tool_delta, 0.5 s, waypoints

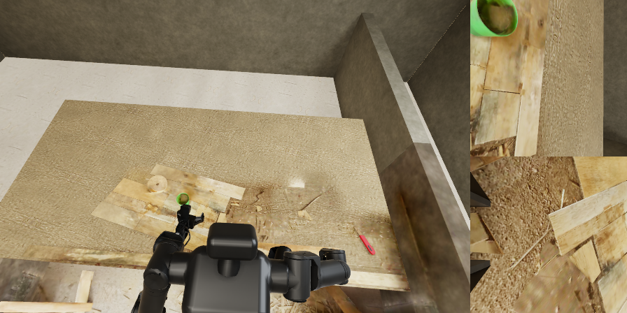R 68 1456 305, -50 74 44, 67 1 75, 58. L -208 1322 488, 18 59 79, 98 -1 -21, 107. Camera 1475, 2 84 54, 100 -2 0

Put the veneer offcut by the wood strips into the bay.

R499498502499500500477
